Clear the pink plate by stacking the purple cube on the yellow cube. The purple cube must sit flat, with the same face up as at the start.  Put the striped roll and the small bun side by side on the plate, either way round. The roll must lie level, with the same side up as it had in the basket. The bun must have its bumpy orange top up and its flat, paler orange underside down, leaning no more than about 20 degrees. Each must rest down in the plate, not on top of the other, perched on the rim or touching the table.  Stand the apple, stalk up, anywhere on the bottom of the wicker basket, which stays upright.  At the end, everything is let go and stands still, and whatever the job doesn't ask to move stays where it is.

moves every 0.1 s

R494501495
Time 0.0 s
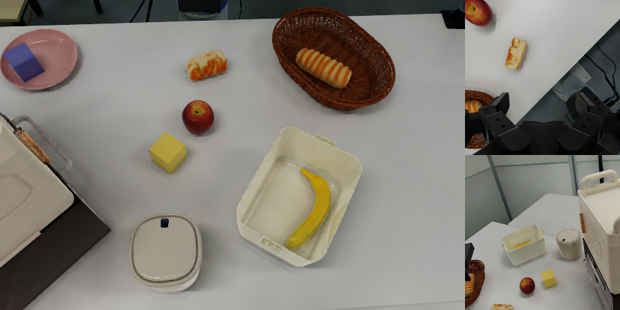C564 R479641437502600502429500570085

R478505481
R452511462500502500500
R419521442
R383534428499504500500
R399531441499503500500
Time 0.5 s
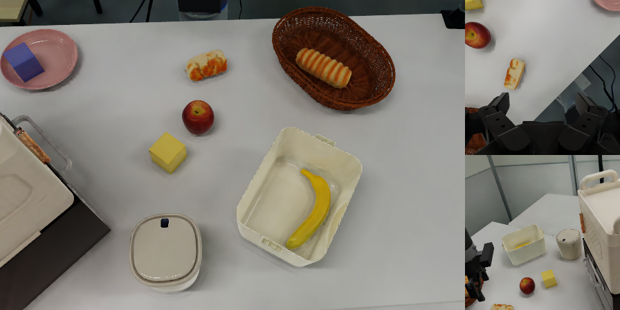C564 R466644427502600501430500571085

R374544441499504501500
R404536460
R377551460500503501500
R405542473
R376559476500503500500
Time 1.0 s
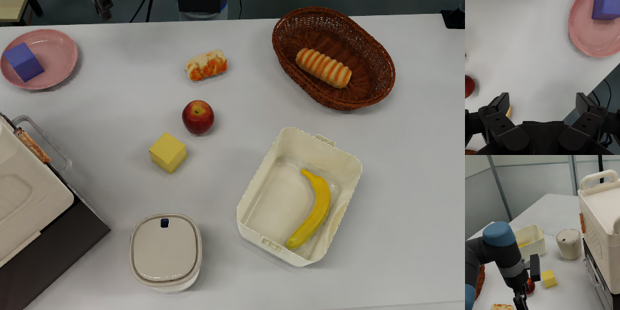C564 R432656411501600500432500574085

R404548485
R380565491500503500500
R408551496
R391566503
R385574512500503501500
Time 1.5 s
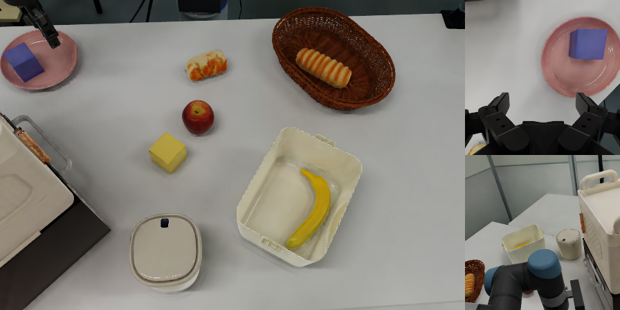C564 R400672407501600500434500575085

R408561512
R414560517
R434548516
R455534513
R472522509
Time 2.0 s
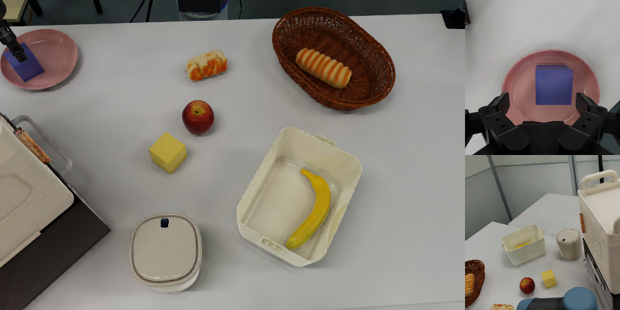C564 R373690411500600500436500577085

R485513505
R493507503
R497504502
R499503501
hold
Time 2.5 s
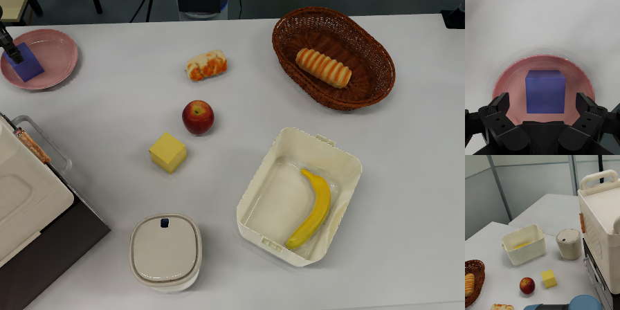C564 R370692412500600500436500577085

hold
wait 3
R501513502
R502537505
R503550507
R503545507
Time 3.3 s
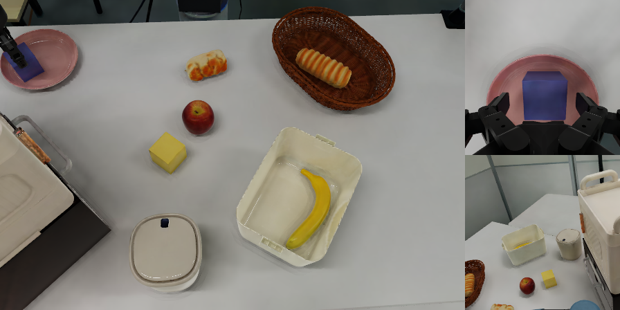C564 R370697413500600500436500577085

R502533506
R502520504
R501510503
R501506502
R501503501
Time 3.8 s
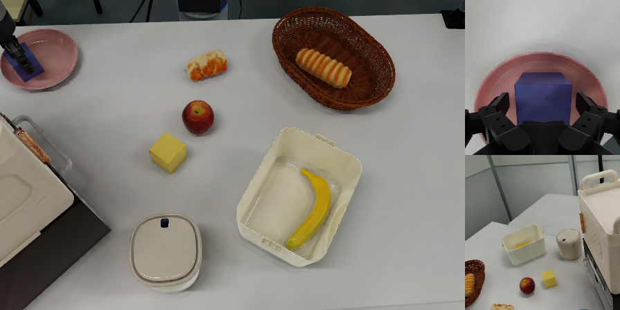C564 R371705414500600500436500577085

hold
hold
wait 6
R499498500
R499498500
R499498500500500500460
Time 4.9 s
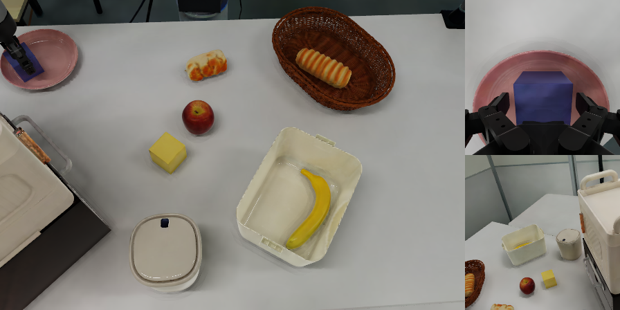C564 R371706414500600500436500577085

R499498500500500500460
R499499500500500500460
hold
R500500500500500500460
R500500500500500500460
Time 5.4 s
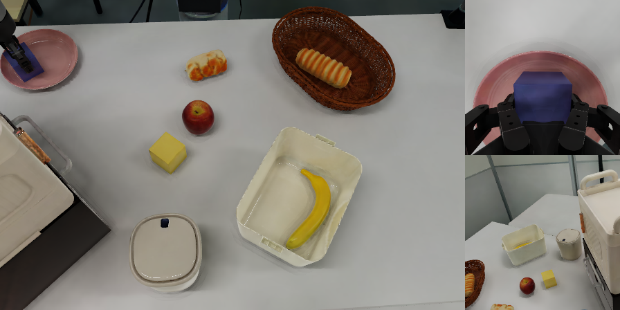C564 R371705414500600500436500577055

R500500500500500500460
R500500500500499500460
R500500500500500500460
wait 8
R509485509
R526458525
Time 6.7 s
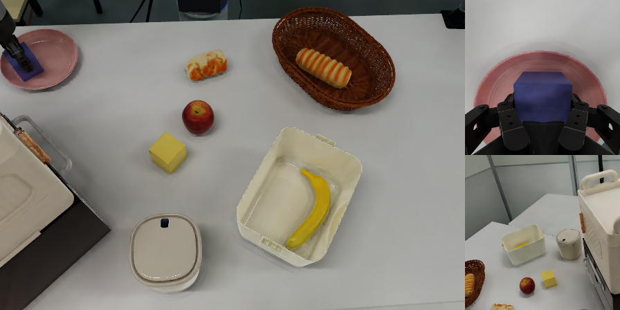C564 R371704415500600500436500577055

R536446534
R533454530
R525468522
R515483513
R508493507
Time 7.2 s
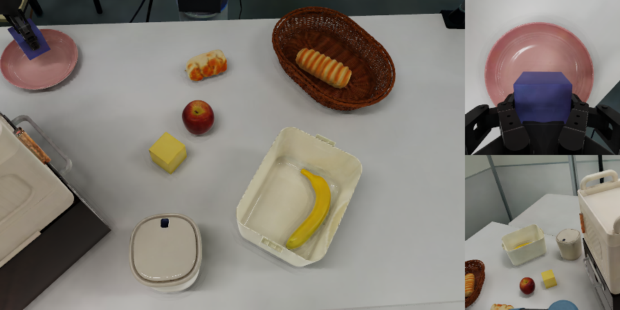C564 R379692422500600500436500577055

R505498504
R503500502
hold
hold
R499502499
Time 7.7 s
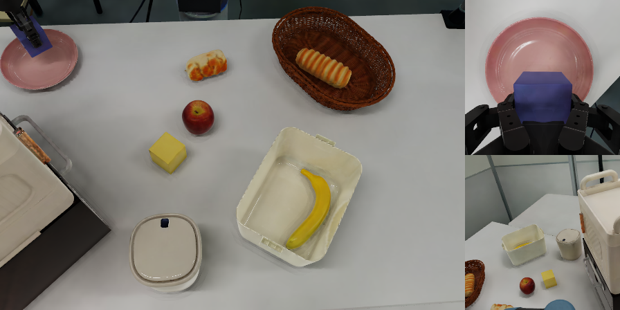C564 R380691423500600500436500577055

R499501499
R499501499
R499501499
R499501499
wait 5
R504499492500499500490
R516498472500498500490
R536495443500496500490
R563493411500494500490
R594491384500491500490
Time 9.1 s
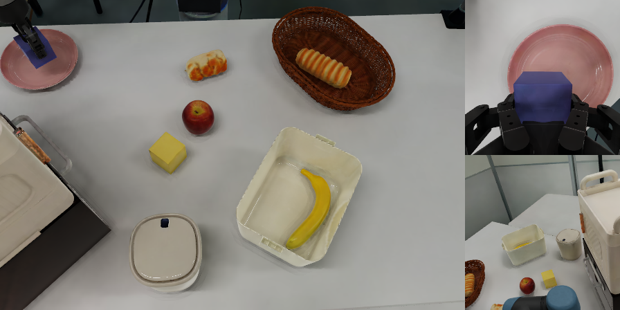C564 R385691414500600500434500575055

R582492403500493500490
R607491393500491500490
R583494423500494500490
R610493413500492499490
R586495436500494499490
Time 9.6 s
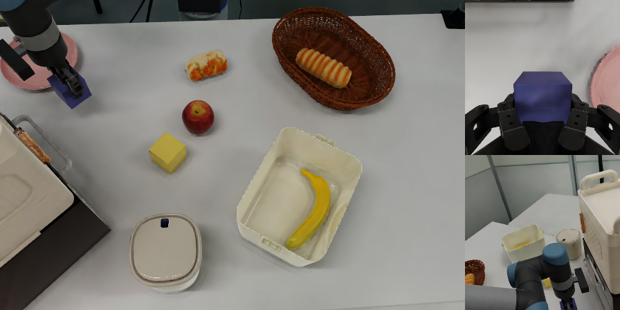C564 R415688381500600500428500569055

R614494427500493499490
R589495446500495500490
R614494441501494500490
R627494444501493500490
R604495457501494500490
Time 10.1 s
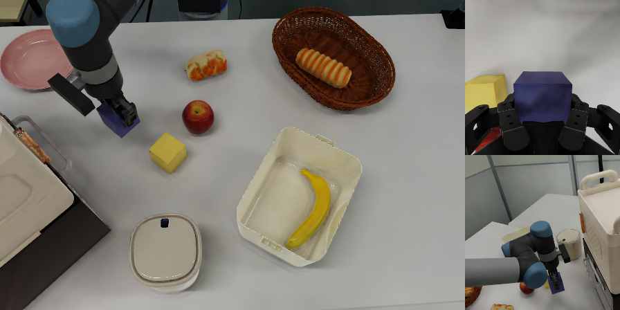C564 R447686362500600500423500564055

R602496464501494500490
R581497475500496500490
R557498484
R536499491
R519500496
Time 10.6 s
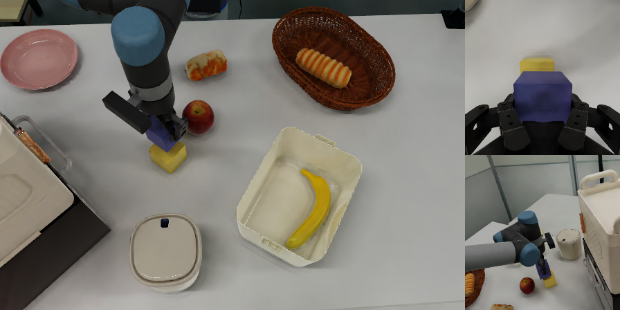C564 R468685354500600500421500561055

R509500499
R503500500
hold
R497500501
R497501501
R497501501
R497500501
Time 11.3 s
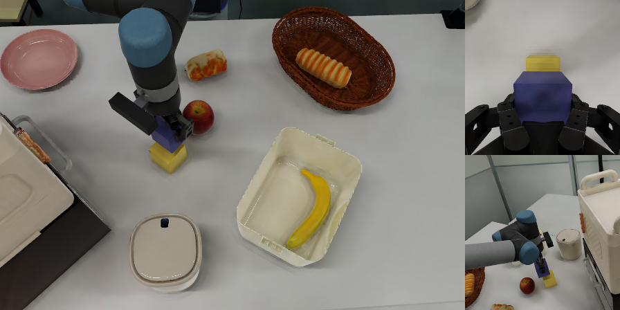C564 R471685354500600500421500561055

R498500501
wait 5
R499501497
R498502495
R497504494
R496505493
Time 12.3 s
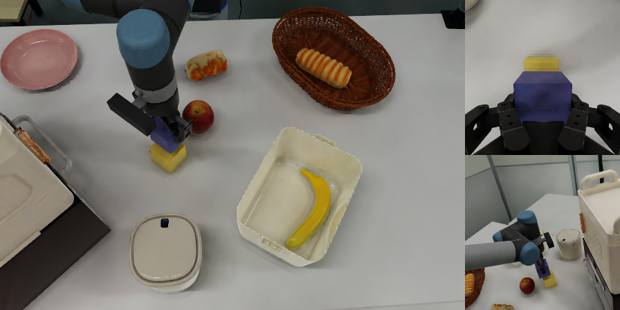C564 R470686354500600500421500561055

R495505493
R495505493
R495505493500499500490
R496504493
R496504493
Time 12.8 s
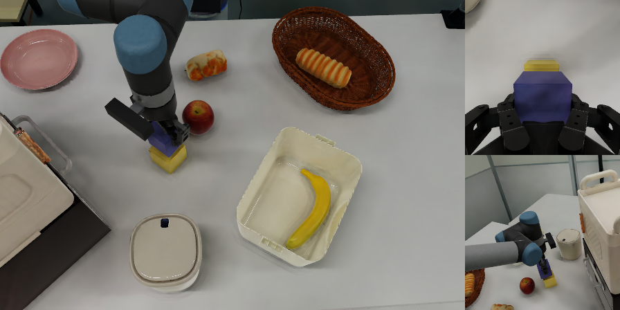C564 R469687352500600500420500561055

R497504494
R497504494
R497503495
R497503495
R497503495
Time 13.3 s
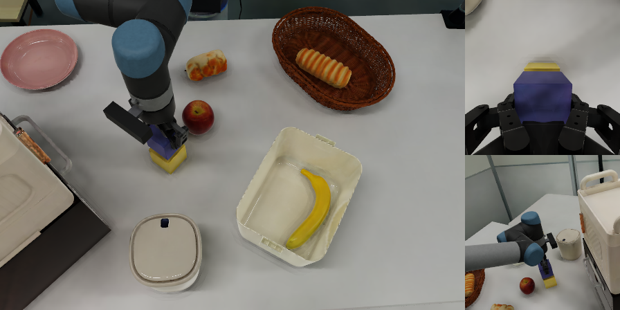C564 R468688351500600500420500560055

R498503496
R498504497
R499504498
R499504498
R499505498
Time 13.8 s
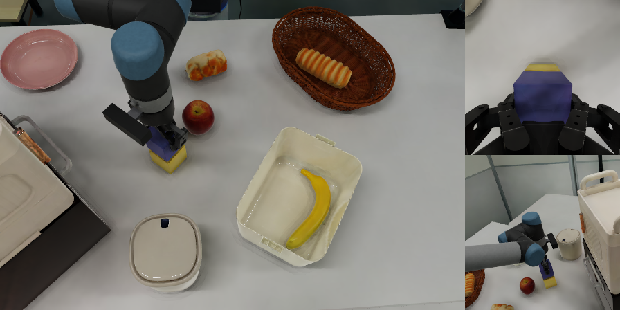C564 R468688350500600500420500560055

R500506499
R500506499
R500505499
R500504500
R500504500
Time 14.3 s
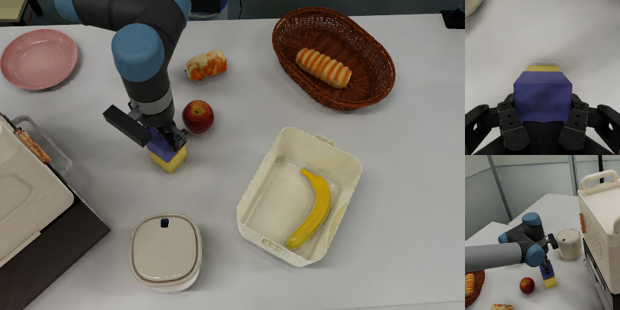C564 R468689350500600500420500560055

R500503500
R500503500
R500503500
R500502500
hold
hold
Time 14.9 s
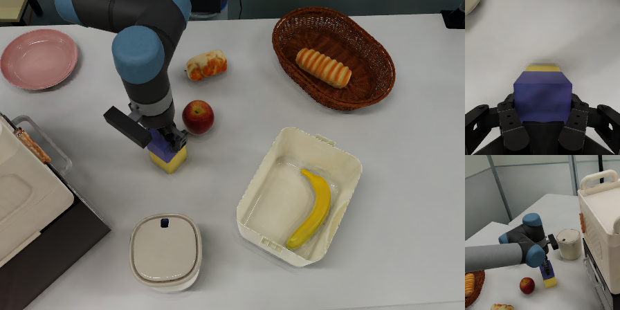C564 R468690350500600500420500560055

hold
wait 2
R500499500500500500529
R500499500500500500529
R500499500500500500529
R500499500500500500529
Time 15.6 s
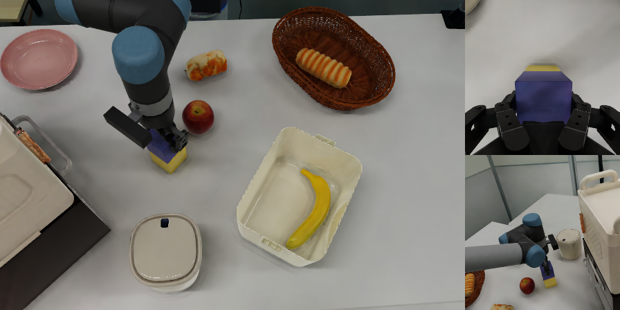C564 R468690350500600500420500560067

R500499500500500500525
R500499500500500500510
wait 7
R500494500
R500488500
R500482500
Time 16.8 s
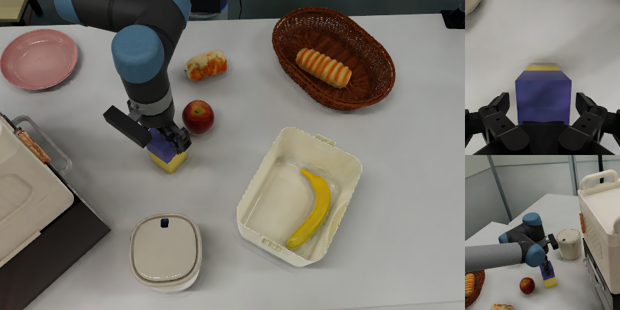C564 R468689350500600500420500560084

R500478500
R500476500
R500475500
R500474500
R500474500
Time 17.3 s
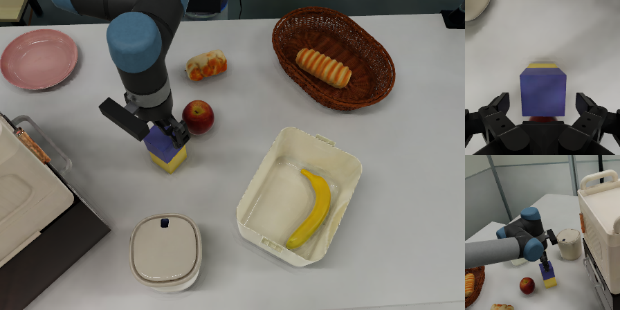C564 R468682350500600500420500560084

R500480500
R500486500
R500492500
R500496500
hold
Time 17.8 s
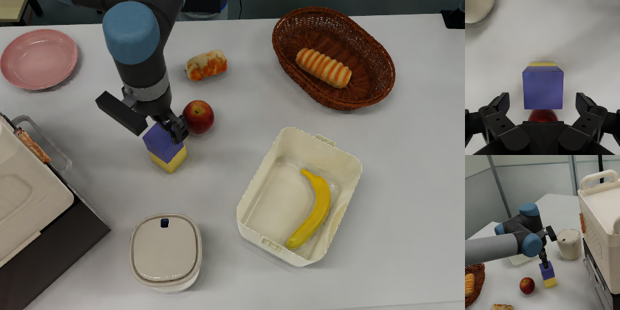C564 R468678350500600500420500560084

hold
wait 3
R501502504
R505504514500503500500
R511507531500507500500
R517512550500512500500
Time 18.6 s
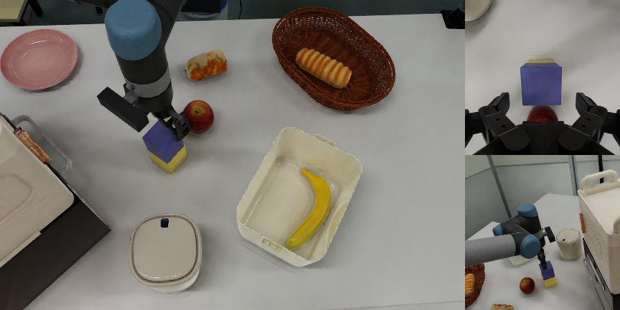C564 R468678352500600500421500561084

R524517571500516500500
R530523589500519500500
R535528604500522500500
R538533615500523500500
R539536620500523500500
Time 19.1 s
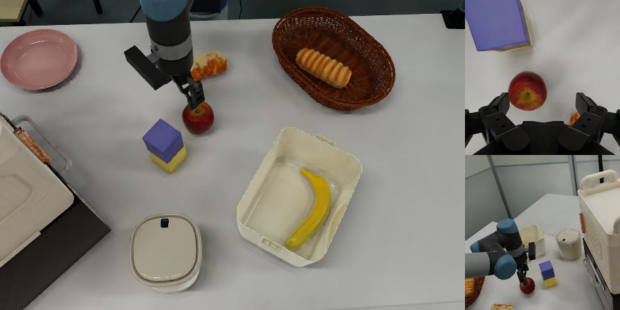C564 R478685379500600500436500576084

R530529593500518500500
R528529590501517500500
R526528583501515500500
R523527577501514500500
R519522563500511500500
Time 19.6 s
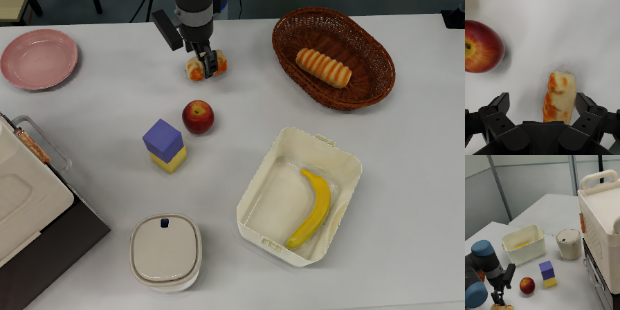C564 R486693406500600500450500587084

R513516543500508500500
R508510526500505500500
R505506514
R503504507
R502502504
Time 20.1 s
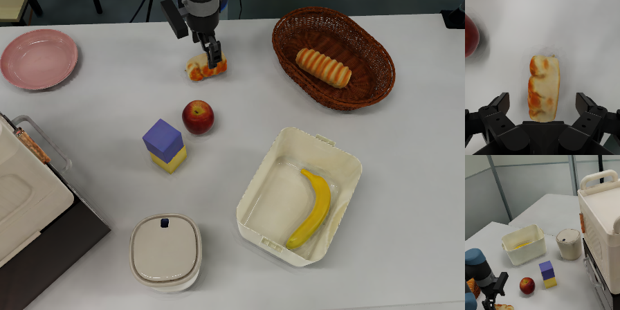C564 R488696415500600500455500589084

R501502503
R501501502
hold
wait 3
R499511499500501500500
R498531498500504500500
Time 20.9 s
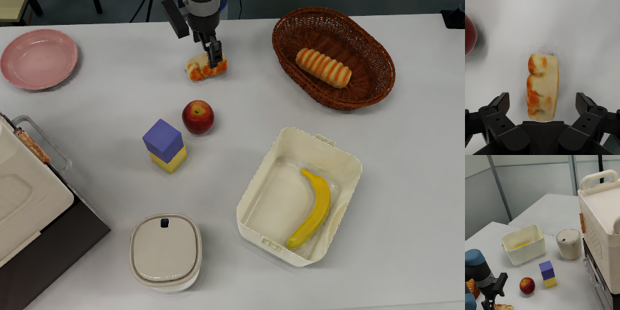C564 R489697415500600500456500590084

R498542499500506500500
R499537500500506500500
R499527500500504500500
R499516501
R499509501
